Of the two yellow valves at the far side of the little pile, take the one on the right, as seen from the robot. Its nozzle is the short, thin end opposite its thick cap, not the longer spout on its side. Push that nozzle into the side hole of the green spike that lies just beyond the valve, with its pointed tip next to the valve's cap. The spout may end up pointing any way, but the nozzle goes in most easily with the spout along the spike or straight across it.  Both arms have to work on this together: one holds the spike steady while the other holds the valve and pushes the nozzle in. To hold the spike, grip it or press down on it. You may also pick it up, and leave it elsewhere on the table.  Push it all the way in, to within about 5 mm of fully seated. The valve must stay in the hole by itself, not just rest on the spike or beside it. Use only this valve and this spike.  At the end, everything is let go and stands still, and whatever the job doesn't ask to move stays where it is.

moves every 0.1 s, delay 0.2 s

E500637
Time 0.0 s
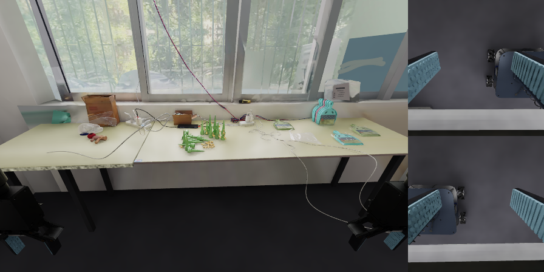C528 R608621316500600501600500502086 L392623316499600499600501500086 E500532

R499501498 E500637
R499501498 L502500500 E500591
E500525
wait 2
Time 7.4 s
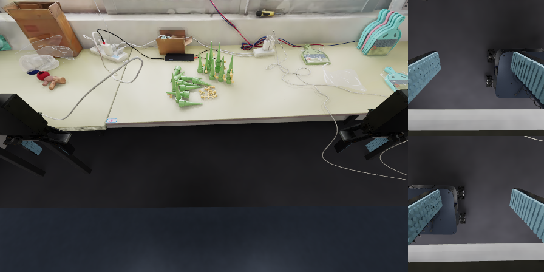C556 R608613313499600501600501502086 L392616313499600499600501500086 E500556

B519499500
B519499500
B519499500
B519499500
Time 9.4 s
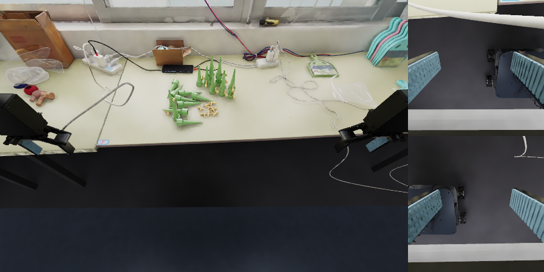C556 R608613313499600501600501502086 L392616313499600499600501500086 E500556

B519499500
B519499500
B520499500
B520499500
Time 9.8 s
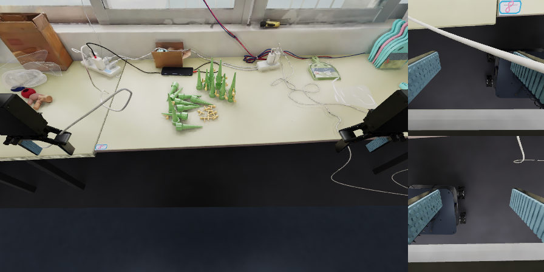C556 R608613313499600501600501502086 L392616313499600499600501500086 E500556

B520499500
B519499500
B519499500
B519499500
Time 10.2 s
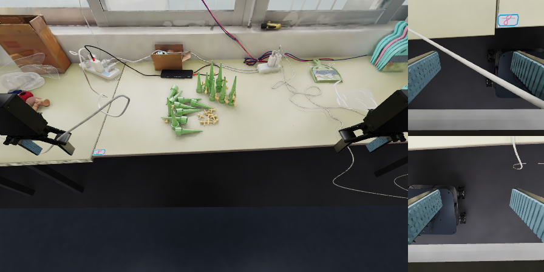C556 R608613313499600501600501502086 L392616313499600499600501500086 E500556

B519499500
B519499500
B519499500
B519499500
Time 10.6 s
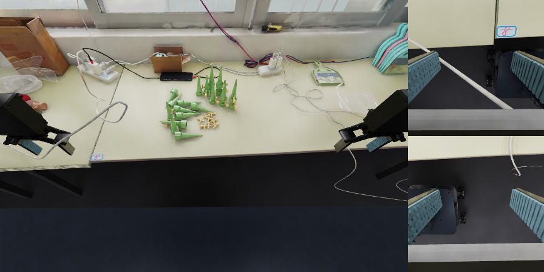C556 R608613313499600501600501502086 L392616313499600499600501500086 E500556

B519499500
B519498500
B519498500
B519498500
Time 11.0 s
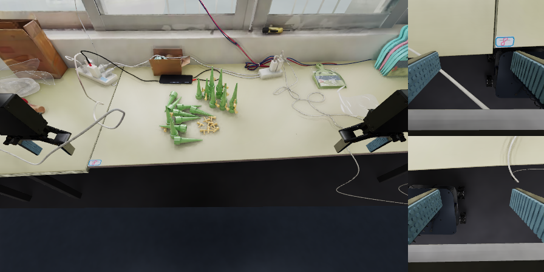C556 R608613313499600501600501502086 L392616313499600499600501500086 E500556

B519499500
B519499500
B519499500
B519499500
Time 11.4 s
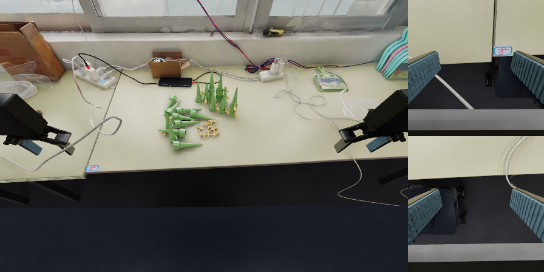C556 R608613313499600501600501502086 L392616313499600499600501500086 E500556

B519499500
B519499500
B519499500
B519499500
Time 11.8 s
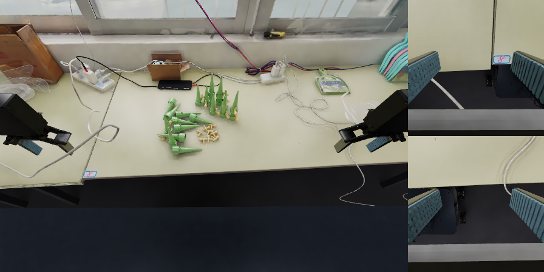C556 R608613313499600501600501502086 L392616313499600499600501500086 E500556

B519499500
B519499500
B519499500
B519499500
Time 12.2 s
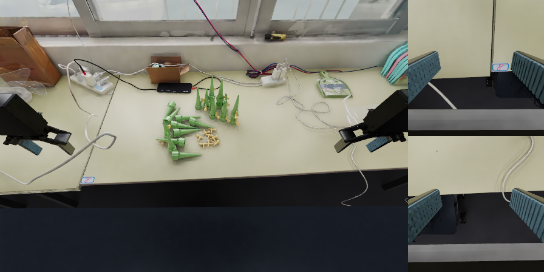C556 R608613313499600501600501502086 L392616313499600499600501500086 E500556

B519499500
B519499500
B519499500
B519499500
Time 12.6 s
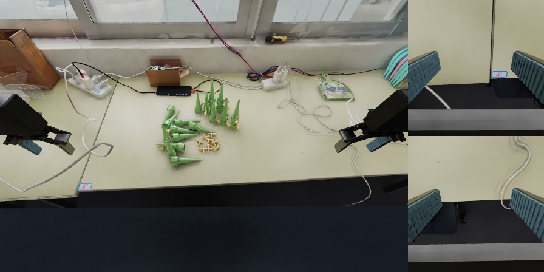C556 R608613313499600501600501502086 L392616313499600499600501500086 E500556

B519499500
B520499500
B520499500
B520499500
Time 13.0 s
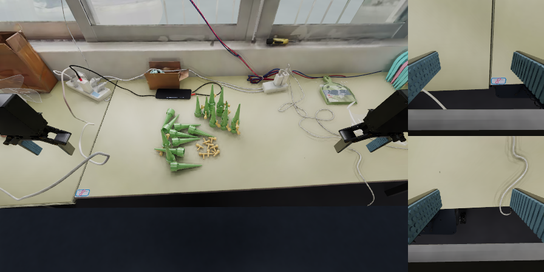C556 R608613313499600501600501502086 L392616313499600499600501500086 E500556

B519499500
B519499500
B519498500
B519498500
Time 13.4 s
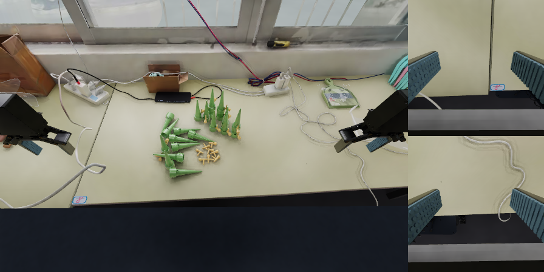C556 R608613313499600501600501502086 L392616313499600499600501500086 E500556

B519499500
B519499500
B519499500
B519499500
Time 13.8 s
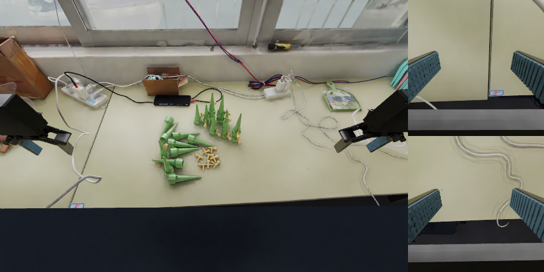C556 R608613313499600501600501502086 L392616313499600499600501500086 E500556

B519499500
B519499500
B519499500
B519499500
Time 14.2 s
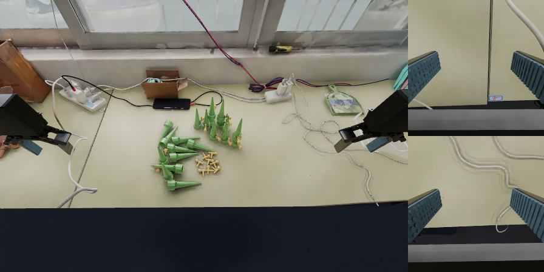C556 R608613313499600501600501502086 L392616313499600499600501500086 E500556

B514499500
B509499500
B505499500
hold
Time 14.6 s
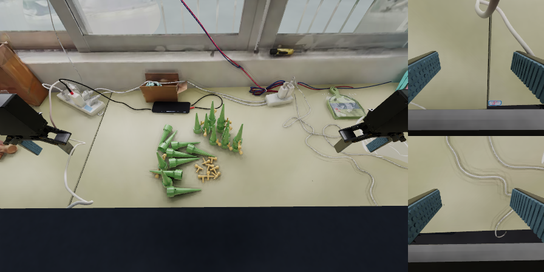C556 R608613313499600501600501502086 L392616313499600499600501500086 E500556

hold
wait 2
R488494499500495500460 L505495499500495500460
R475488498500490500460 L510490498500491500460
R461481497499485499460 L515485498500486500460
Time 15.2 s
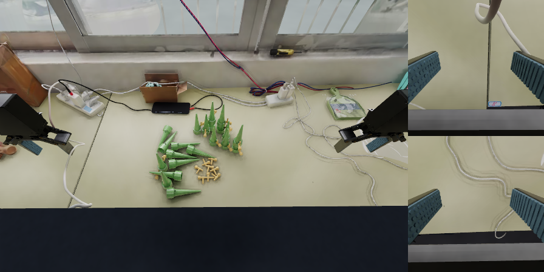C556 R607613313499600500600501503081 L393615313499600499600501502081 E500556

R451475496499481499469 L520481497500482500463
R447474496500480499489 L521480497500482500483
R446476496500480499500 L521481497501482500500
R444480497499479498500 L522485497501482500500
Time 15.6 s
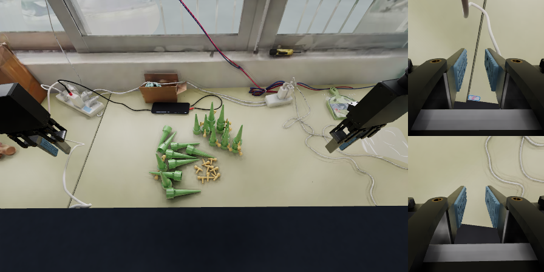C556 R589605312500600500597500526026 L400608311500600499597501525020 E500556

R443483499499478498500 L523488496500482500500
R442489500499478499500 L523490496500482500500
R442493501499479499500 L523491497500482500500
R441496502500478499500 L524493497500482500500
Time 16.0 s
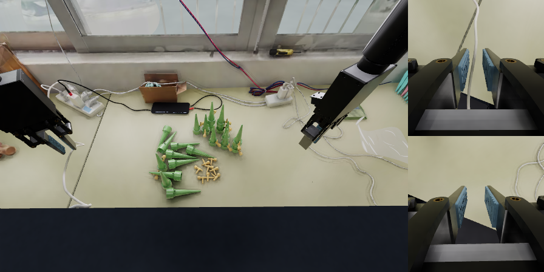C556 R562596311503600498581499559025 L411602310500600500583500556018 E500556

R441499503500478499500 L524495496500482500500
R440501503499478498500 L525496496500482500500
R440501503499479498500 L525497496500482500500
R441504505499481499500 L524497496500482500500
